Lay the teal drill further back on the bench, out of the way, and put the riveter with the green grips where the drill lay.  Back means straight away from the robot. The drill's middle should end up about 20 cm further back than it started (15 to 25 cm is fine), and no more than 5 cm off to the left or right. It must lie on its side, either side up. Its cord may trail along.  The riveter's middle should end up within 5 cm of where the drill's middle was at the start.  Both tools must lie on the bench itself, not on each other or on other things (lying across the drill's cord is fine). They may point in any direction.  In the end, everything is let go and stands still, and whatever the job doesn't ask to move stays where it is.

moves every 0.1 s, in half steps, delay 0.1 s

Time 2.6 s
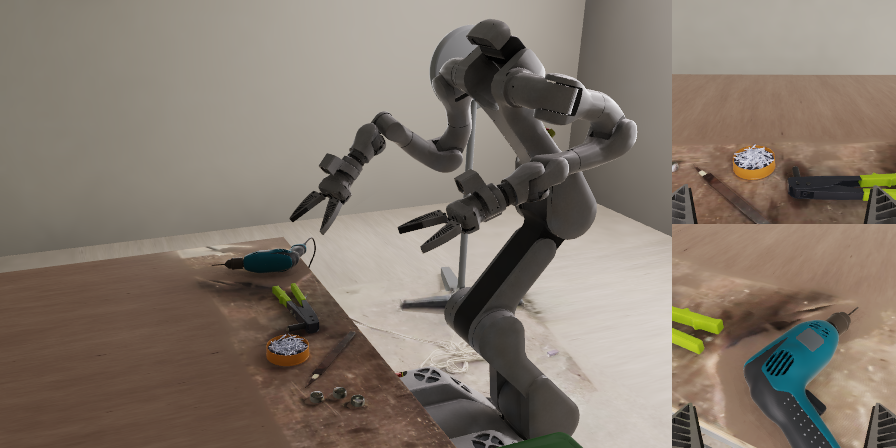C520 R477682742444564447430497571119e592652816 L543655649411534469467500594119e692608717

R470516474505488494500e418490516
R475512480504490495500e434488516
R477510490505492497500
R483504486502494497500
R487506487502496497500
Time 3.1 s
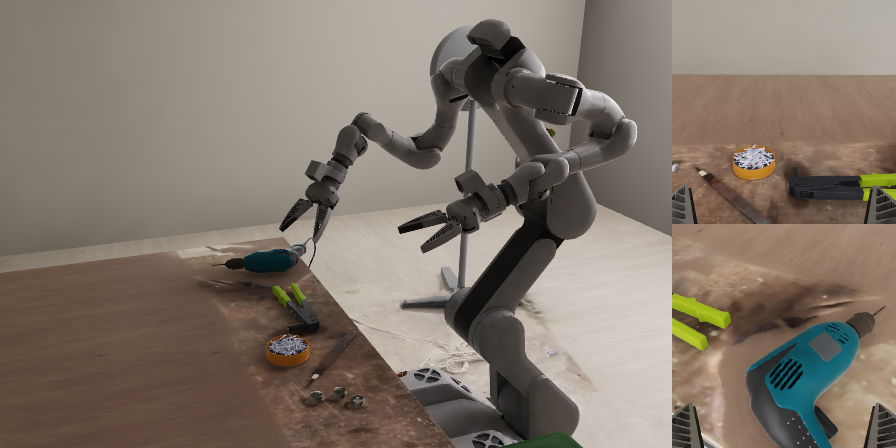C520 R471686736453569445423499564119e576651818 L543655649411534469467500594119e692608717

R493506489501496498500
R495506491500496497500e476490511
R495504491500496497500e474488513
R488502496503496500500
R489502491
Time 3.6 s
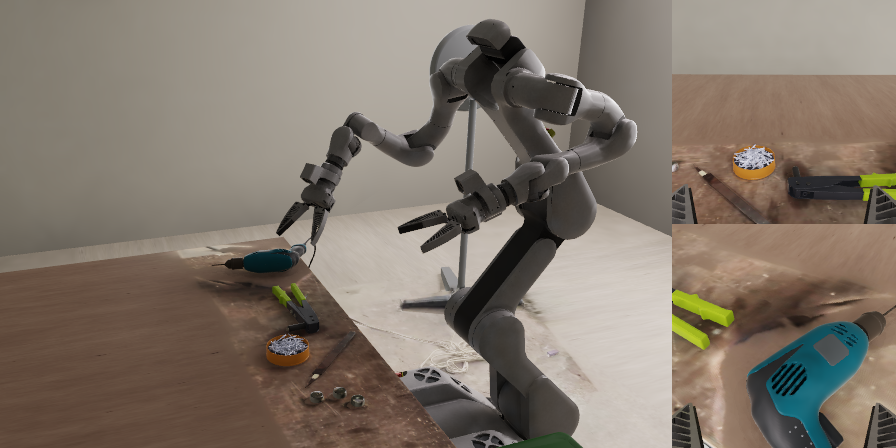C520 R470688734456571444422500562119e570649819 L543655649411534469467500594119e692608717

R492500491500496500500
R497498495
R498498496
R501498496
R501498496
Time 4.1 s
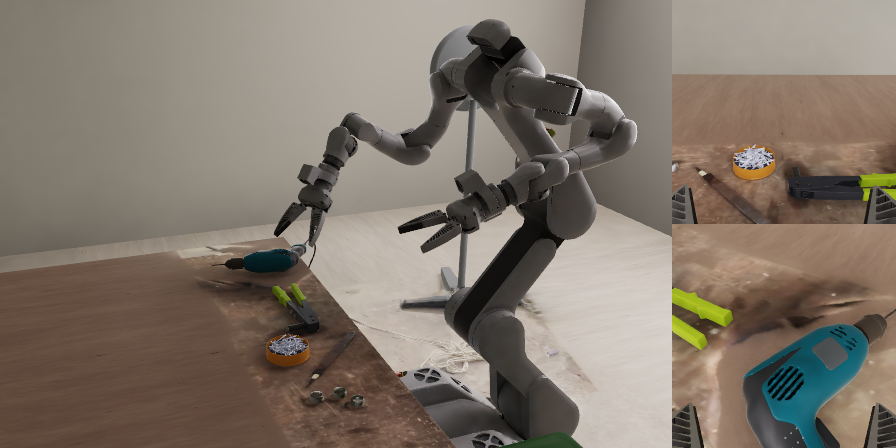C520 R468689734457571444420500561119e567648820 L543655649411534469467500594119e692608717

R501498496
R501498496
R501498496
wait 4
R497512495501500498500
R492526491502500497500
R480538489505500497500
R472544488
R470540486
